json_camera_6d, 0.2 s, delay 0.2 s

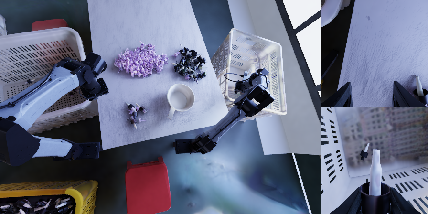R 581 -131 962, 8 11 99, 94 32 -11, 29. L -302 -62 644, -13 24 96, 86 -46 23, 44. Camera 1157, 14 -27 -95
{"right": {"position": [0.581, -0.131, 0.962], "rotation": [0.326, -0.942, 0.073, 0.941, 0.317, -0.114], "gripper": 0.029}, "left": {"position": [-0.302, -0.062, 0.644], "rotation": [-0.495, -0.856, 0.146, 0.859, -0.458, 0.227], "gripper": 0.044}}

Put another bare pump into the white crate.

{"right": {"position": [0.561, -0.082, 1.090], "rotation": [0.635, -0.766, 0.100, 0.771, 0.622, -0.137], "gripper": 0.019}, "left": {"position": [-0.209, -0.035, 0.658], "rotation": [-0.675, -0.731, 0.099, 0.724, -0.631, 0.281], "gripper": 0.045}}
